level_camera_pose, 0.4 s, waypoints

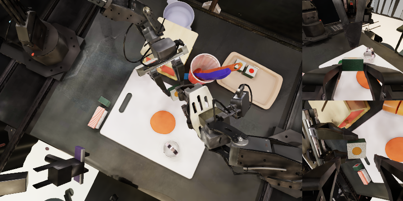R 86 513 108, -30 74 60, 33 67 -67, 57. L 70 545 140, 42 37 -83, -89 0 -46, 35. Camera 707, 0 98 19, 100 0 0
R521628277470574560533567433057 L517636285542537417411500454035

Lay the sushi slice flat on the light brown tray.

R520634281469574560534567434058 L517636285542537417411500454000
